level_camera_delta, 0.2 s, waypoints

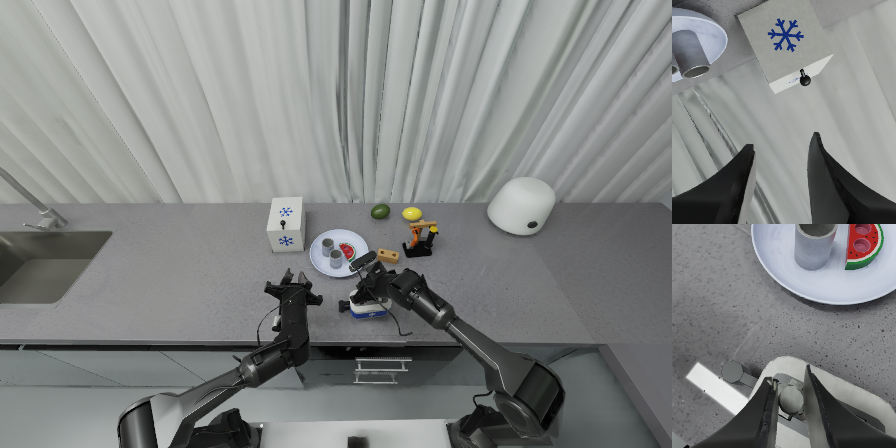R 62 677 389, -35 81 48, 82 2 57, 13. L -126 607 384, -15 32 94, -88 -47 2, 29. Camera 822, -2 73 68, 100 2 0

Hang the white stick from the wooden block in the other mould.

R501504498501497497487 L501502501499500501501
